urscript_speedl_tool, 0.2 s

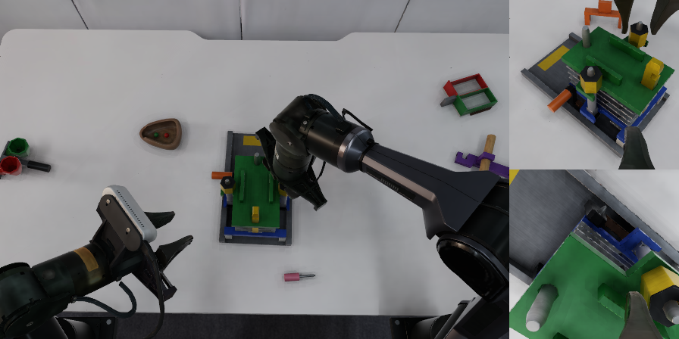R 59 701 266, -2 100 1, 60 2 -80, 35. L -119 603 152, 63 59 51, 64 -2 -77, 40. Camera 858, 0 92 38, 100 0 0

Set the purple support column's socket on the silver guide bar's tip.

speedl(in_tool([0.050, -0.024, -0.078, 0.30, 0.05, -0.16]), a=5) # right
rq_move(162) # right
speedl(in_tool([0.000, 0.000, 0.000, 0.00, 0.00, 0.00]), a=5) # left
rq_move(151) # left
